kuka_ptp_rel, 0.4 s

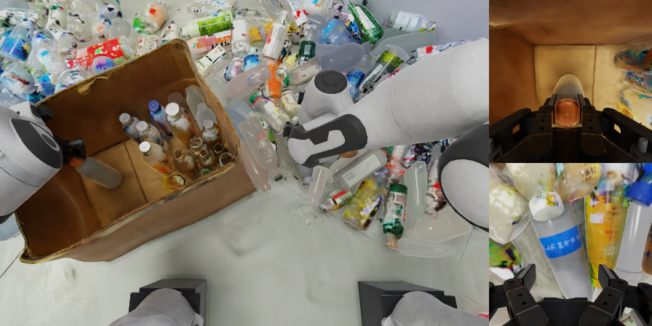R joints 24 46 1 -118 -2 162 -12, 503 -73 88, -2 -1 -100, -13 -99 1, 76. L joints 22 16 10 -145 -16 167 -23, 394 576 227, 9 4 -99, 43 -90 0, 25. Camera 172 104 938, 29 2 -96, 1 -100 -1

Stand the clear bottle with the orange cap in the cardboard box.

R: PTP_REL {A1 -0.11, A2 0.08, A3 0.11, A4 -0.03, A5 -0.31, A6 0.27, A7 0.39}
R: GRIP(76.0)
L: PTP_REL {A1 0.19, A2 0.12, A3 -0.18, A4 -0.03, A5 0.09, A6 0.10, A7 -0.06}
L: GRIP(0.0)
